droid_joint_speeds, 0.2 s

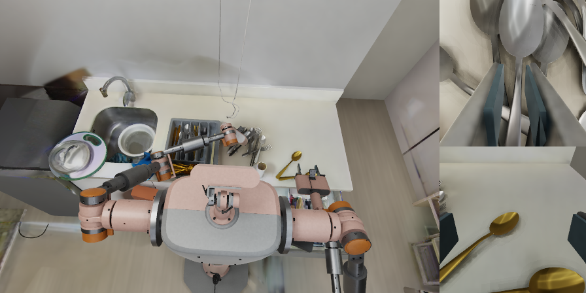R joints 61 -74 -79 -120 19 23 -1, 377 -423 118, 94 -2 -34, -2 -100 2, 78. L joints -131 -108 160 -59 -19 68 -33, 564 -84 52, 35 -27 -90, -61 -79 0, 14. Camera -189 10 1293, 49 1 -87, 5 -100 2

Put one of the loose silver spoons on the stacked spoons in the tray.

[0.00, 0.00, 0.00, 0.00, 0.00, 0.00, 0.00, 0.00, -0.06, 0.00, 0.14, 0.16, -0.17, -0.20, 0.10, 0.82]
